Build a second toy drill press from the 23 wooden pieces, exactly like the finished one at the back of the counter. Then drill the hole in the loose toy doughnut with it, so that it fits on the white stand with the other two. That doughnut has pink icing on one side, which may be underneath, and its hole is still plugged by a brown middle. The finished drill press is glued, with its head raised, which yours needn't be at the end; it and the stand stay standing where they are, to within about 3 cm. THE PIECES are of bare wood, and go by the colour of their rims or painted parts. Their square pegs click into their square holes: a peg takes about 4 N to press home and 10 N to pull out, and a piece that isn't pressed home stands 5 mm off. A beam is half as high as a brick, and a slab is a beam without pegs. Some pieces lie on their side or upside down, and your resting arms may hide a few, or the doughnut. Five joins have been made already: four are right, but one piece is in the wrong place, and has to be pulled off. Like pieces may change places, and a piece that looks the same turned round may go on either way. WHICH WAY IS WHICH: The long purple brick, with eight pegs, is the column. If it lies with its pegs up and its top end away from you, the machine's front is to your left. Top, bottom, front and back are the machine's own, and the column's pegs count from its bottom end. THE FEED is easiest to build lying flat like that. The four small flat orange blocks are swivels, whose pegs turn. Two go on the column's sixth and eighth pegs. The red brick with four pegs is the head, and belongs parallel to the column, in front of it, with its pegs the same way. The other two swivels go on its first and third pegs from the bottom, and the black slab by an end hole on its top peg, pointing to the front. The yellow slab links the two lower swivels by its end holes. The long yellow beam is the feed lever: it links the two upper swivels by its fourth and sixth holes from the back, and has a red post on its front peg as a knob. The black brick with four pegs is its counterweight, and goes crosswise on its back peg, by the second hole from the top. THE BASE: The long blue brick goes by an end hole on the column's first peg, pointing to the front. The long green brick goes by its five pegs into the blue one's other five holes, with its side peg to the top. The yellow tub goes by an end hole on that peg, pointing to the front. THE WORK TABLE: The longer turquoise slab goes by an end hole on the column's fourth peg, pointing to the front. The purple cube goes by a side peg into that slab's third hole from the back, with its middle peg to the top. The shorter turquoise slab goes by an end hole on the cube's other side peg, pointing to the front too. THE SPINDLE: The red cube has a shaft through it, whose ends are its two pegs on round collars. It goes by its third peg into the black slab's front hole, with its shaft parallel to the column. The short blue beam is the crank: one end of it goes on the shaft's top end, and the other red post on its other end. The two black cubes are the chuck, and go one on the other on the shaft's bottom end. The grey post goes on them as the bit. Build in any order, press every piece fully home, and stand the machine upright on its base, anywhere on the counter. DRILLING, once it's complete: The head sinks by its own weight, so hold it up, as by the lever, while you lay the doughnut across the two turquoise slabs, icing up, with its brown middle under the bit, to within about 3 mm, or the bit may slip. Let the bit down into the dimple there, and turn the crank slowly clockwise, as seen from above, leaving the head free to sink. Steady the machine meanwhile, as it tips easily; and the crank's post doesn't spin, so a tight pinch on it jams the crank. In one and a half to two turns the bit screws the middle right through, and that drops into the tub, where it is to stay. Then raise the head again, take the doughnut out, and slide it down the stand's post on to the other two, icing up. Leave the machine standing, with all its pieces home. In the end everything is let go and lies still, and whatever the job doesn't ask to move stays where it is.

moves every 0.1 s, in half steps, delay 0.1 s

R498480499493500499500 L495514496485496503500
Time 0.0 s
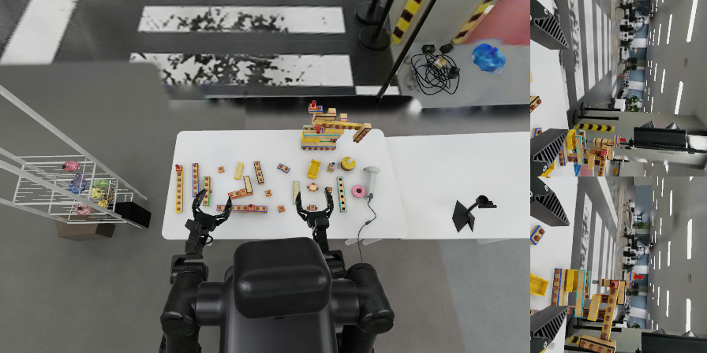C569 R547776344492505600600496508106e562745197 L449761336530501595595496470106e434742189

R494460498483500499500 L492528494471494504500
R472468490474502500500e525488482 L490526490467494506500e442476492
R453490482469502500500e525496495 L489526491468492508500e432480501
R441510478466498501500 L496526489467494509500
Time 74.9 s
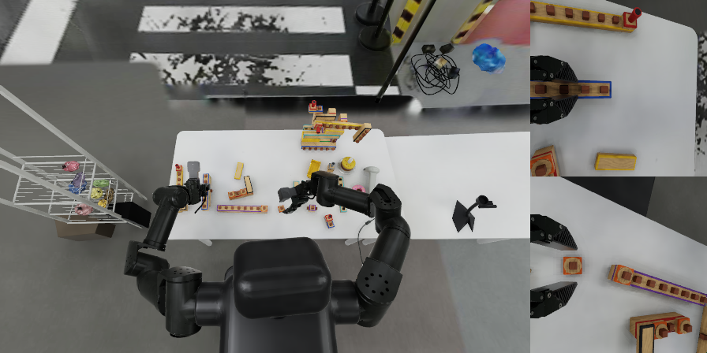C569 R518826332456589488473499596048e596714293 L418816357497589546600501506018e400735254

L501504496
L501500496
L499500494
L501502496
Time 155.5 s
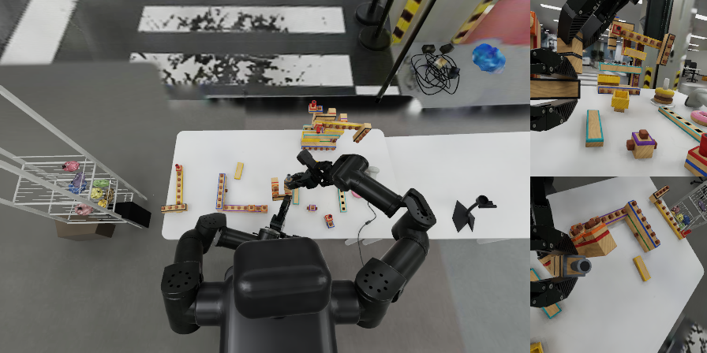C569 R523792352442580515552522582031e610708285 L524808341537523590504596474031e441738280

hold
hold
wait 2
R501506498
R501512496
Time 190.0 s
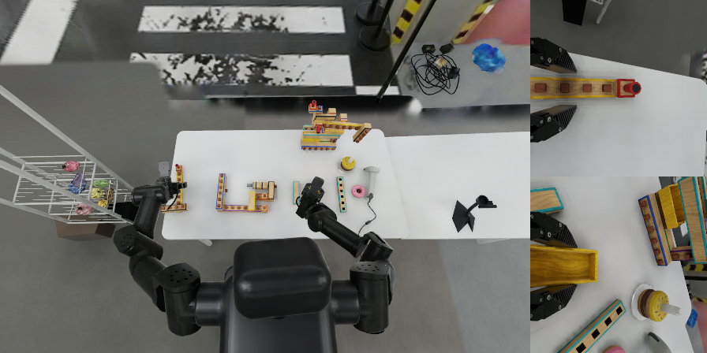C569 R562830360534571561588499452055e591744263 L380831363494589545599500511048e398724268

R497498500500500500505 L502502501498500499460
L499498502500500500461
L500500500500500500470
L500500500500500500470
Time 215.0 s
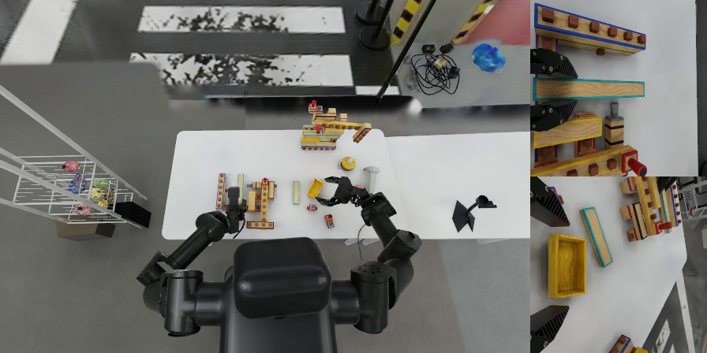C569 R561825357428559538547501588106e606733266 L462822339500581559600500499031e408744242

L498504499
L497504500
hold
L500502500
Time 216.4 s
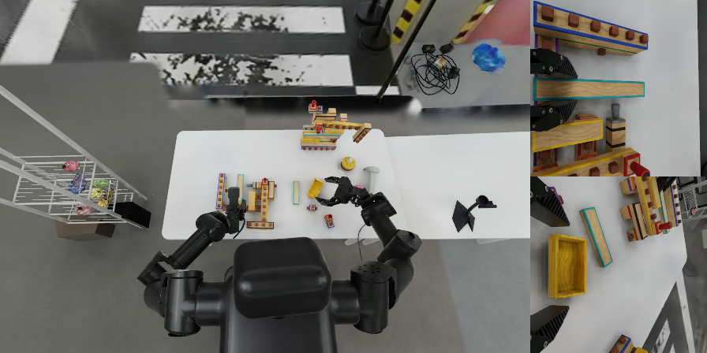C569 R561825357429559538547501588106e606733266 L462824339500581559600501499031e408744242

L500512497
L498512496
L498510496
L498510493499500502490
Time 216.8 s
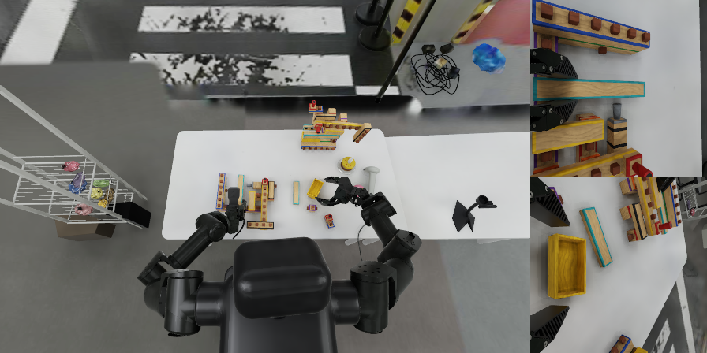C569 R561825357429559538547501588106e606733266 L462825339501581559600500498031e408744242

L498510493
L496510492496500502490
L500500500500500500490
hold
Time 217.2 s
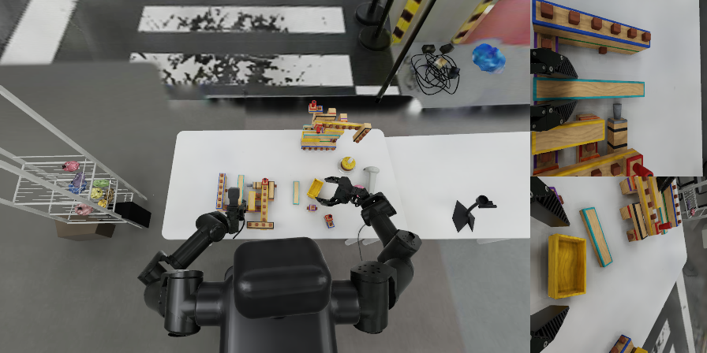C569 R561825357429559538547501588106e606733266 L462825339501581559600500498031e408744242

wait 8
L500502497500500500514
L500502497500500500513
L500502497498500499511
L498500499500500500506
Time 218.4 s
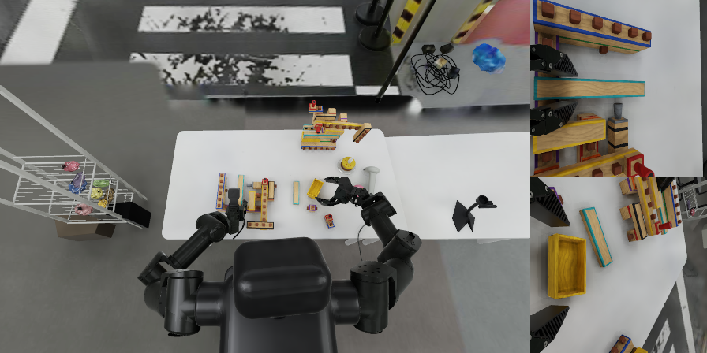C569 R561825357429559538547501588106e606733266 L462826339501581559600500498039e408744242

hold
hold
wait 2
L500480500
L500460500
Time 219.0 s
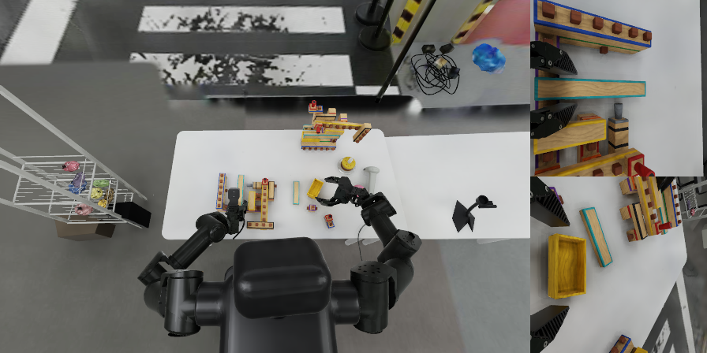C569 R561825357429559538547501588106e606733266 L462825339501581559600500498043e408744242

L502462504496514505500
L500476503492526509500
L501482506491530511506
L506486502491532511506
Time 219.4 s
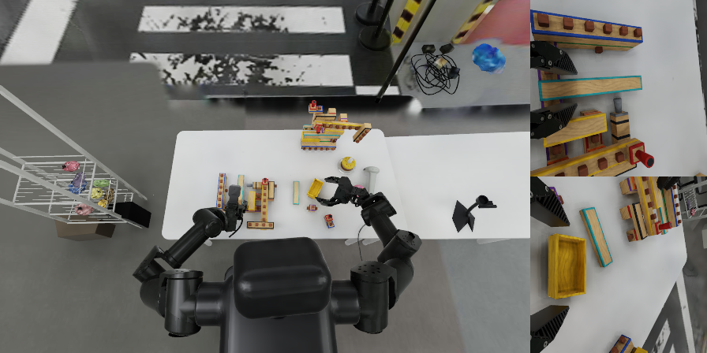C569 R561825357429559538547501588106e606733266 L463820338505584554599504486044e405741246

L506488502491534511505
L503490500490534512500
L503492500490532512500
L504492501491532511500
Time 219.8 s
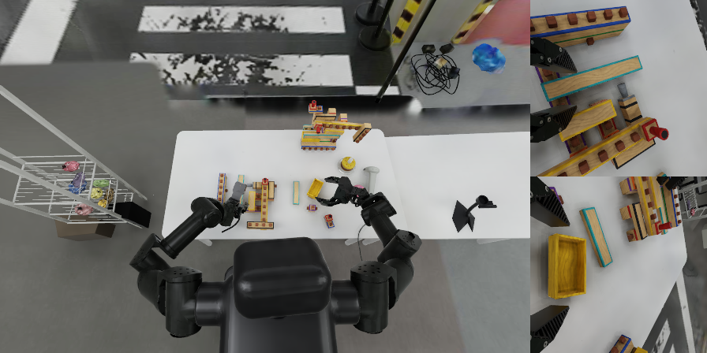C569 R561825357429559538547501588106e606733266 L464818337511588546592509462049e403737255

L503492500493534512500
L503492500491534514500
L504492498490532512500
L506490499491532511500
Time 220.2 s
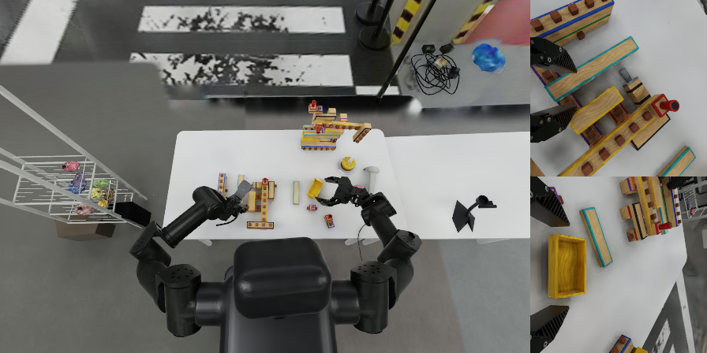C569 R561825357429559538547501588106e606733266 L466817335513592536579512440049e403732264

L507492498491534511500
L507492498490534512500
L506492499490534512500
L506492499491534514500
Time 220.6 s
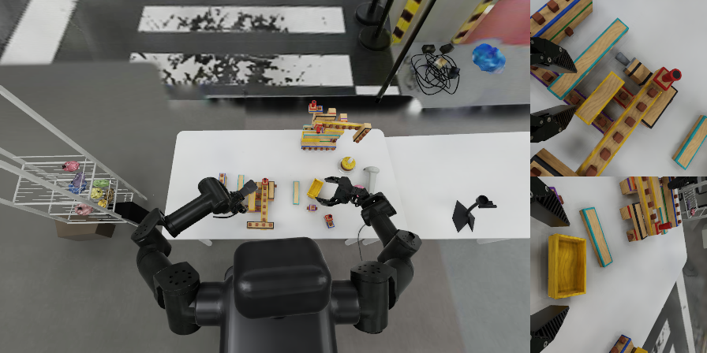C569 R561825357429559538547501588106e606733266 L467816334514596525561511422049e404726274

L503492497491534514500
L504494495490534512500e514446553
L501494498493534512500
L500492503493534512500
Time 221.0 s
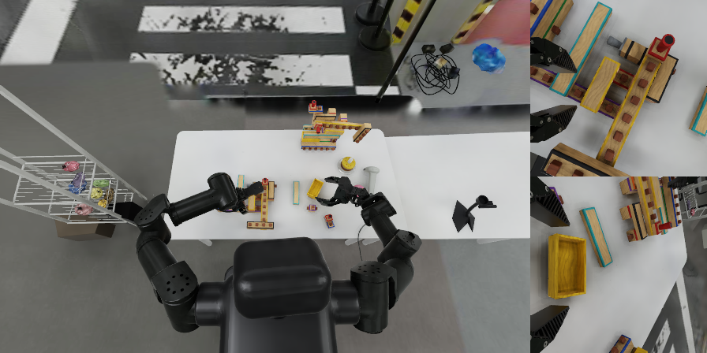C569 R561825357429559538547501588106e606733266 L469815332511598514539509408049e407717283

L503494497490534512500
L503494500491534514500
L502500501491534514500
L502502501491534514500
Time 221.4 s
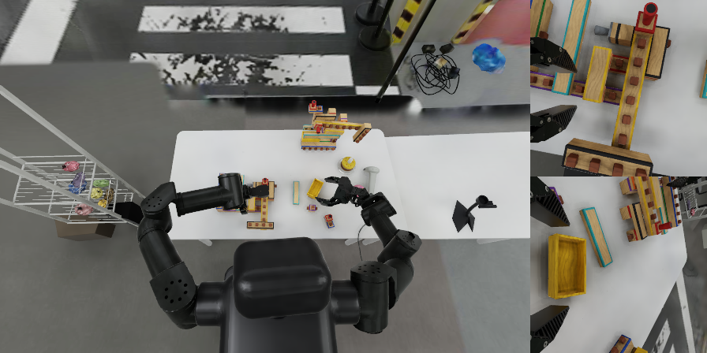C569 R561825357429559538547501588106e606733266 L470814331506600505515504401049e412709292

L496508502495522509500
L493512505498512506500
L493516502498508506500
L499508504499506502500
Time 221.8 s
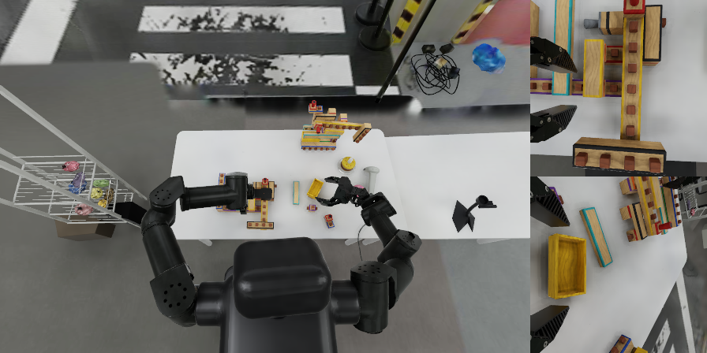C569 R561825357429559538547501588106e606733266 L470816330501600500500500400049e416704296

L500502503
L496500505
L496500505
L496500505
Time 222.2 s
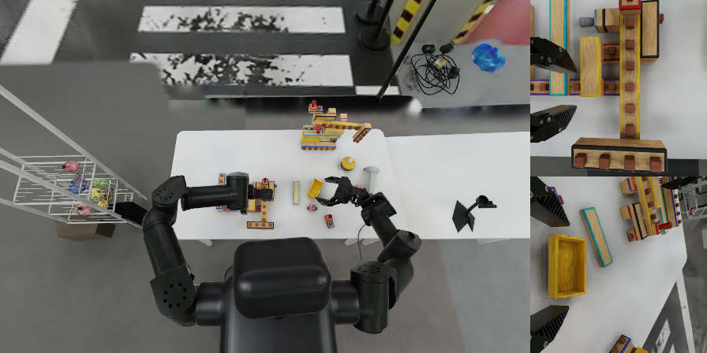C569 R561825357429559538547501588106e606733266 L471817330501600499498499400049e417704296

L497500503
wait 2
L497512503
L497524503502500501500
L498532499
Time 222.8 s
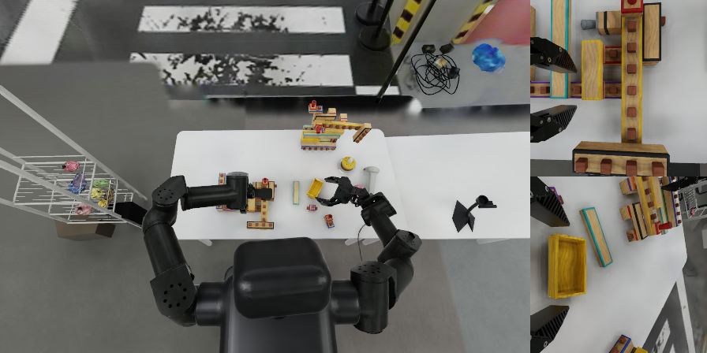C569 R561825357429559538547501588106e606733266 L470818332500600500499500400049e417705296

L503534497
L501532498
L503532497
L503532497
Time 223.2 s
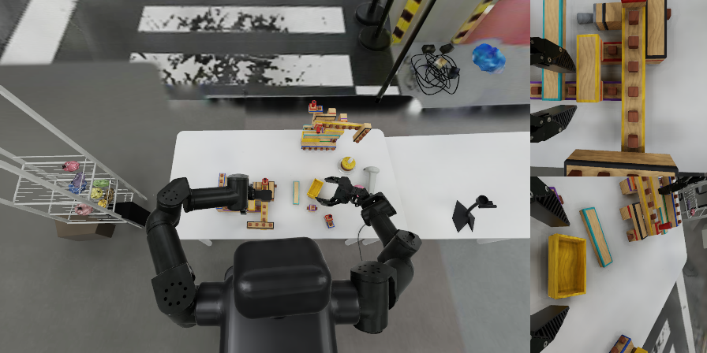C569 R561825357429559538547501588106e606733266 L470824332500600500499500400049e419708296

L501532496
L501530496
L503530497
L503524497
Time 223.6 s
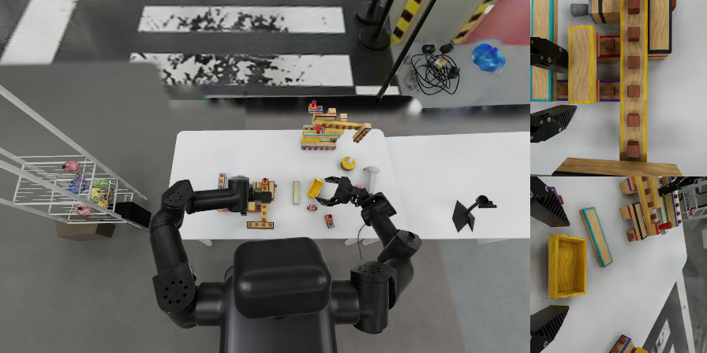C569 R561825357429559538547501588106e606733266 L469830332500600500499500400049e421711295

L503516497
L503508497500500500460
L504504498500500500460
L503502500500500500460
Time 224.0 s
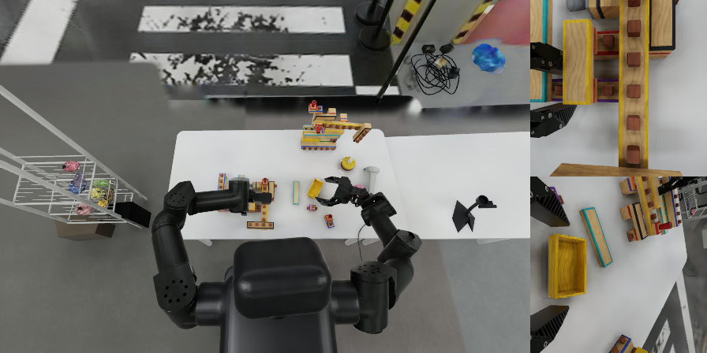C569 R561825357429559538547501588106e606733266 L469833331500600500499500400036e422713295

L503502500502500501470
L503502500500500500470
L503502500500500500470
L504480501501500498490
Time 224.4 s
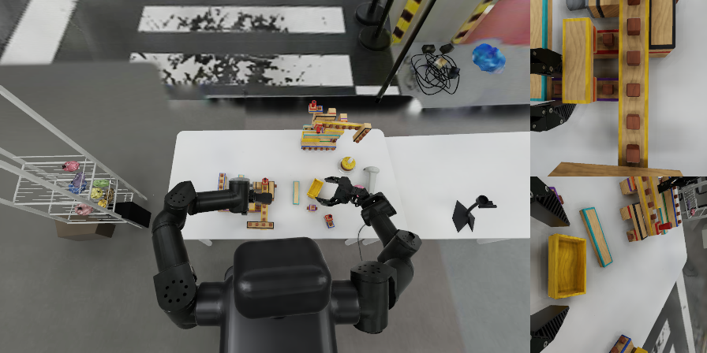C569 R561825357429559538547501588106e606733266 L469833331499600500499500400031e422713295

L504458501501500496490
L513446503501500480490
L524442512504500467490
L528446507503498464490
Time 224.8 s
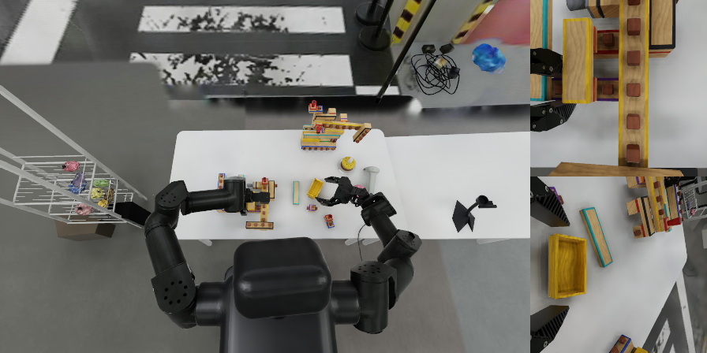C569 R561825357429559538547501588106e606733266 L470827330508600499499499400031e415709293

L534450502502498463490
L542450503502500463490
L538452500502500463490
L541454497502498463490e454510455
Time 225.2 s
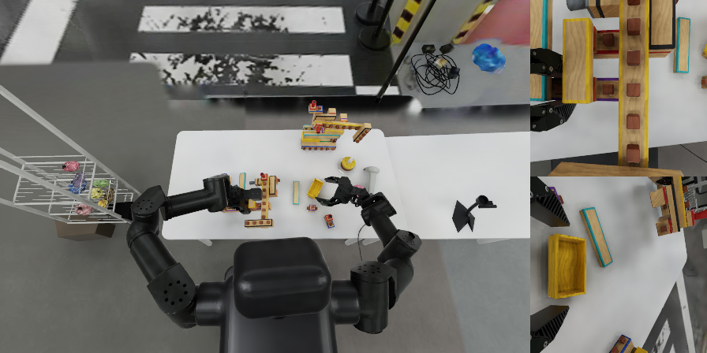C569 R561825357429559538547501588106e606733266 L476818329533594499499500400031e402707286

L541454497502498463490e461514456
L544454497503498461490
L542454498503498461490
L538456500502498463490
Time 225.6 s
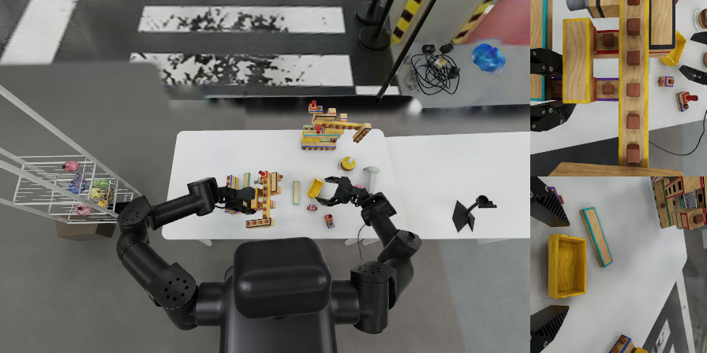C569 R561825357429559538547501588106e606733266 L484810327556583500500500400031e395709277

L538454500502498463490
L540454499502500463490
L538454498502500463490
L537454496502498463490
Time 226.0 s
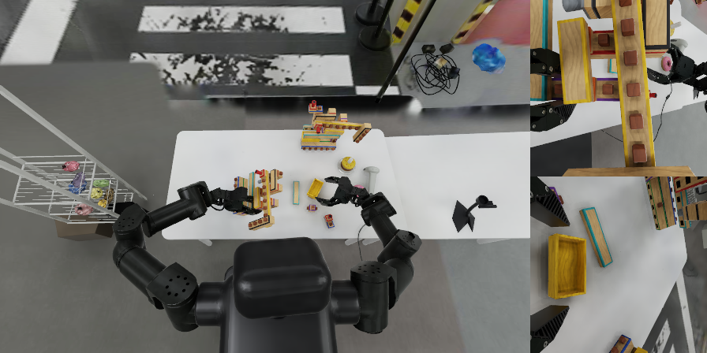C569 R561825357429559538547501588106e606733266 L491802325576565501501500400031e392711272

L537454496502498463490
L536454493502498463490
L536452493502498463490
L534452484502498463490
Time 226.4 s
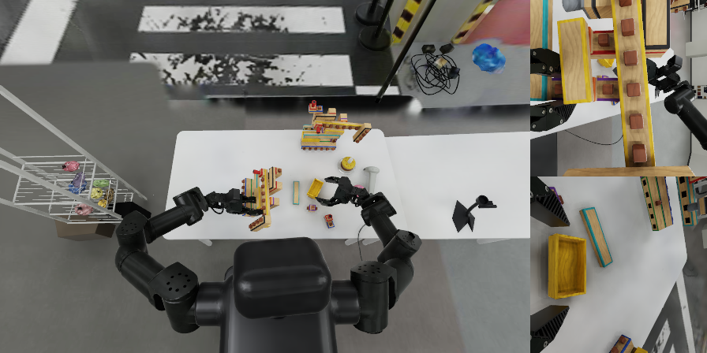C569 R561825357429559538547501588106e606733266 L497794323590544502502500400031e393717268

L531454481502498463490e515544476
L514472470500500462490e521554468
L500486469500498462490
L492498481501496477490
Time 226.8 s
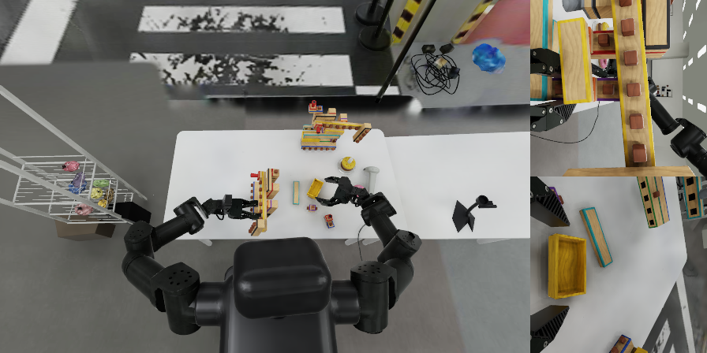C569 R561825357429559538547501588106e606733266 L501788317598520502502500400031e396725264

L498508493501498483490
L503504503504498480490
L506510502502498481490
L502510501501498483490
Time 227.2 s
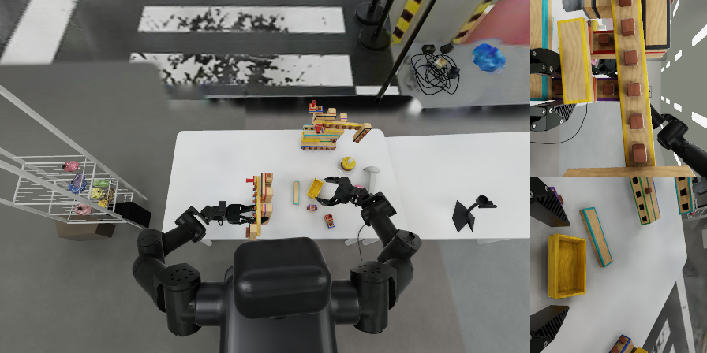C569 R561825357429559538547501588106e606733266 L499791314600507502502499400031e402733261

L502500507502496488490
L504500508502496494490
L502500507
L505500507
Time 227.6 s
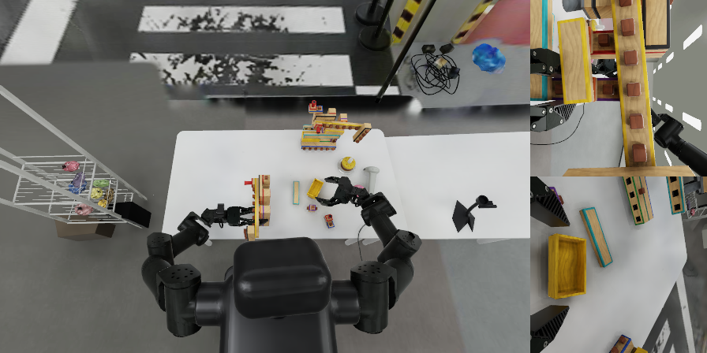C569 R561825357429559538547501588106e606733266 L499794314600502503503499400031e408738261

L505502507
L504496508
L504490508
L504486508
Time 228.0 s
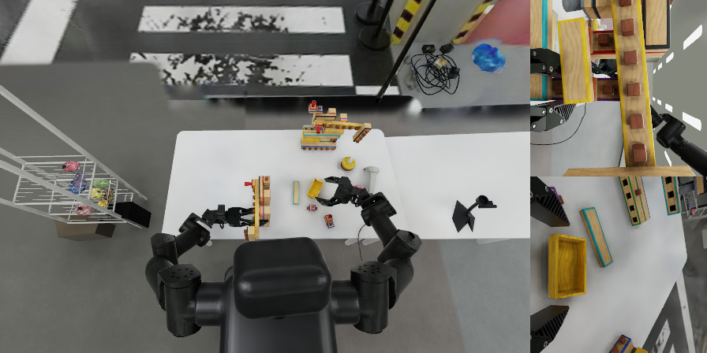C569 R561825357429559538547501588106e606733266 L499797314600502503503498400031e411740260

L505486509
L506486508
L503490505
L500494503
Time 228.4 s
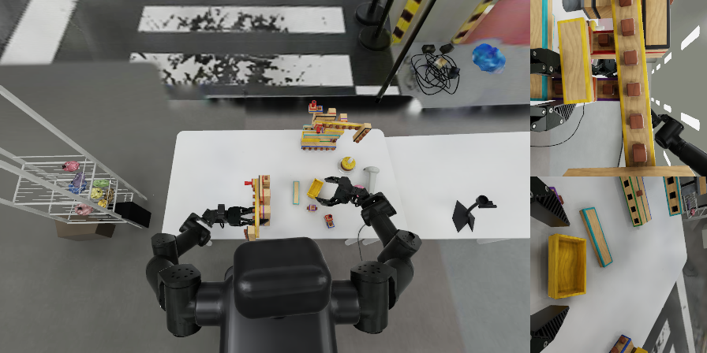C569 R561825357429559538547501588106e606733266 L500796314600501504504499400031e411740261

L500496503
hold
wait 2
L500504500
L501510498
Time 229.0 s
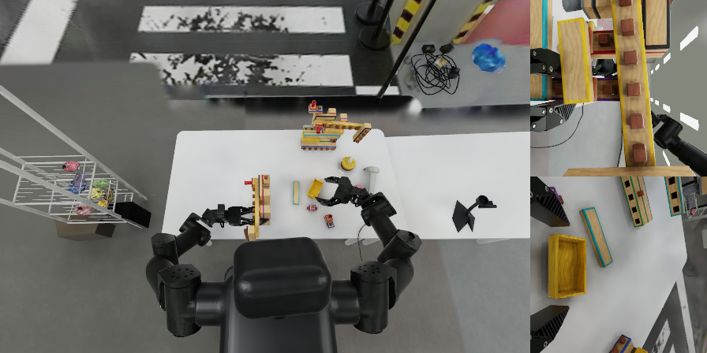C569 R561825357429559538547501588106e606733266 L500795315600501504504500400031e412740261

L501514498
L500516497
L498514499502500501490
L498514499
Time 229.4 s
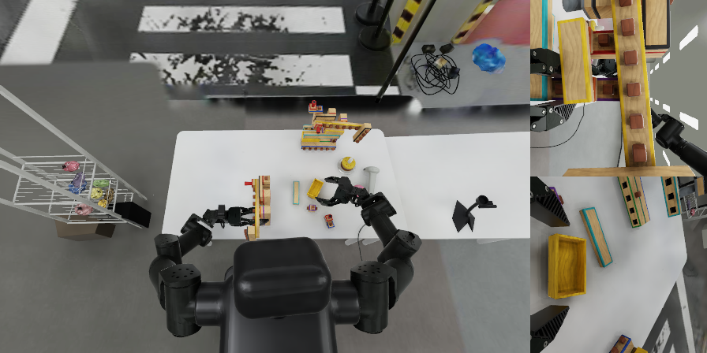C569 R561825357429559538547501588106e606733266 L500797315600500504504500400031e414742261

L498512499
L500510497
L498508499
L498508499
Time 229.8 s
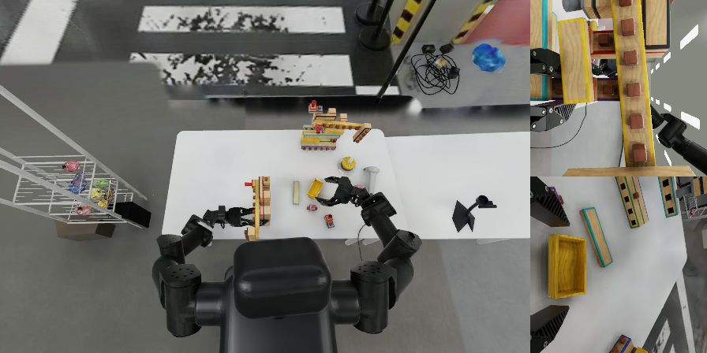C569 R561825357429559538547501588106e606733266 L500799314600501504504501400031e417743261

L498508499
L500508497
L500506497
L498506499
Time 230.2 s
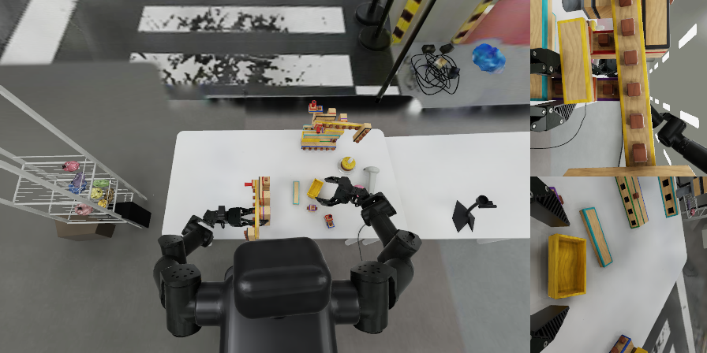C569 R561825357429559538547501588106e606733266 L500799314600500503503501400031e418744261

L500508497
L500508497
L500506497
L498506499
R489512507 L498506499
R477522512501500498500 L500506497
R471522513 L498504499
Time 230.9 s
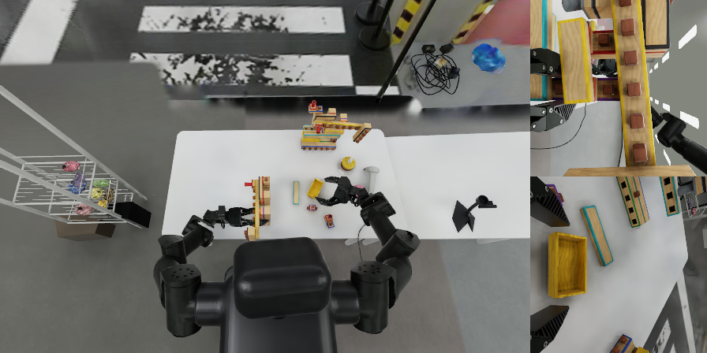C569 R560827358429559538547500588106e604733267 L500799314600500504504501400031e418744261

R479518514 L498504499
R481516513 L498504499
R480516512 L498504499
R485512509 L498504499
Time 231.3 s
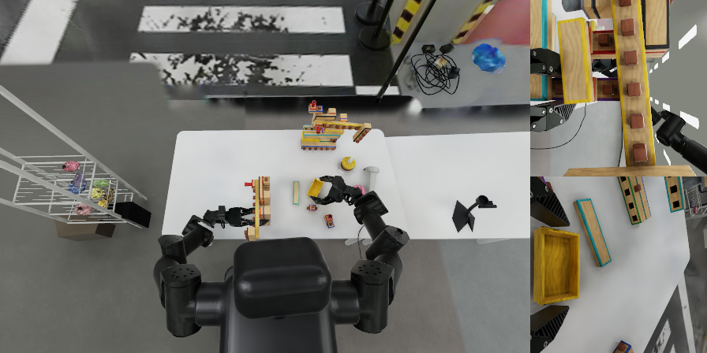C569 R555830361429559538547500588106e597736271 L500799314600500504504501400031e418744261

R491508505 L498504499
R496504502500500500460 L498504499
R498502499500500500460
R500500500500500500460
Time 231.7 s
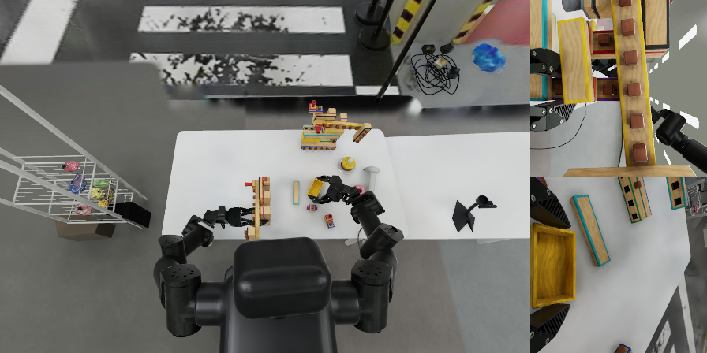C569 R553832361429559538548500588098e593737274 L500799314600500504504501400031e418744261

R498500499500498500460
R501500498500500500460
R500500500500500500460
R493482497500498500490
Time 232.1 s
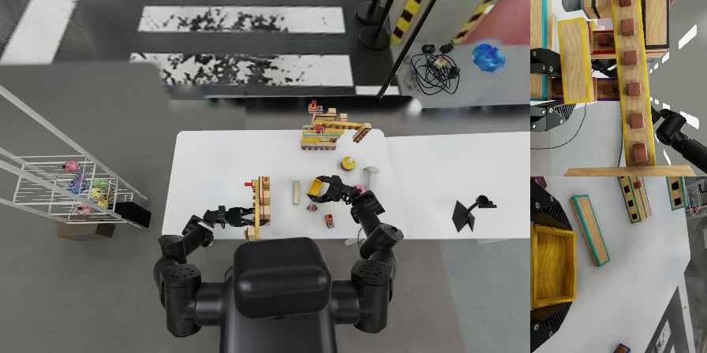C569 R553832362429559538547500588095e594736273 L500799314600500504504501400031e418744261

R487464494500496500490
R457466486500488500490
R434480480500482500490
R427486479500482503490
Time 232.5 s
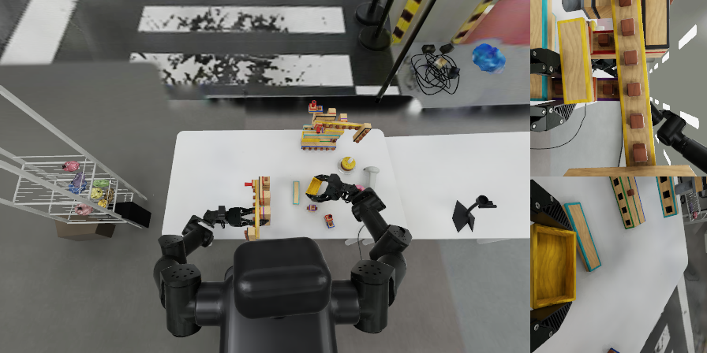C569 R549827360428560535543500590095e600734270 L500799314600500504504501400031e418744261

R431486483500484503490
R427488482500482500490
R424486479500480500490
R452488489502488501490
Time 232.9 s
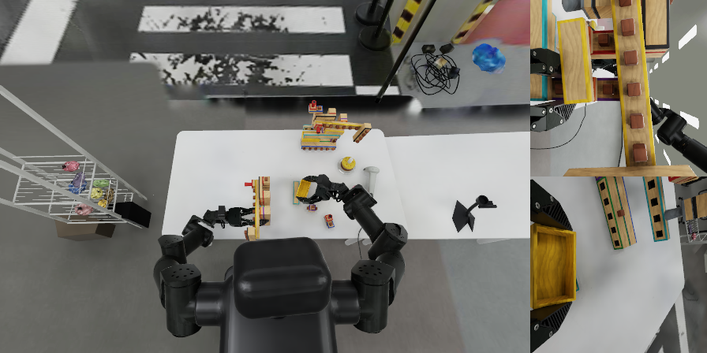C569 R535825356424559525532500595095e599735272 L500799314600500504504501400031e418744261

R455490489502490501490
R441492483500486500490
R424488482500482500490
R451490491500488500490
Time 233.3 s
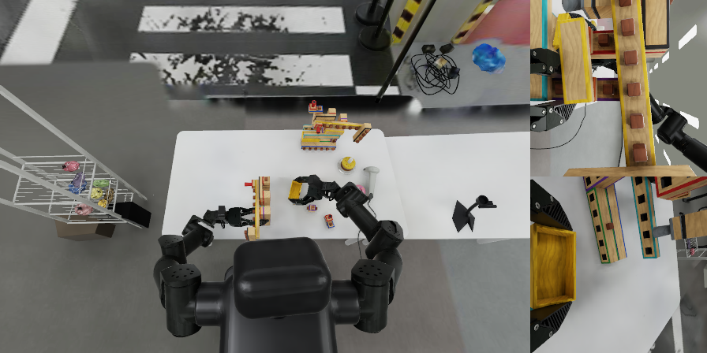C569 R524823352422559518523500597095e596735273 L500799314600500504504501400031e418744261

R454490491502488501490e478508505
R443492485500484500490e470510509
R424486482499484504490
R455490492499490502490
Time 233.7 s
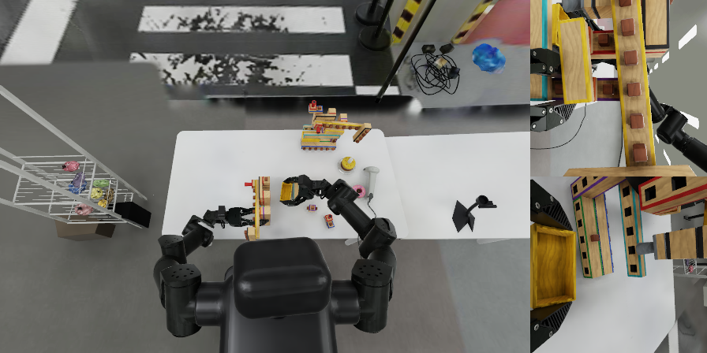C569 R512822349420559509512501599095e591736276 L500799314600500504504501400031e418744261

R457494493500490500490
R448494488500486500490
R440492485500486500490
R464494494500492500490
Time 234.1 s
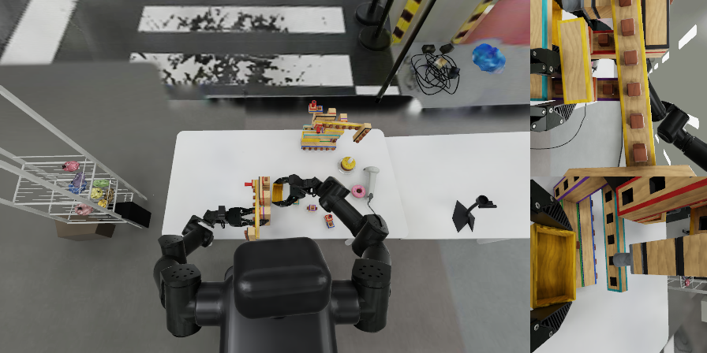C569 R501820347419559502503501600095e586737279 L500799314600500504504501400031e418744261

R471496497500494500490
R471498497500494500490
R468496498502494501490
R477498499
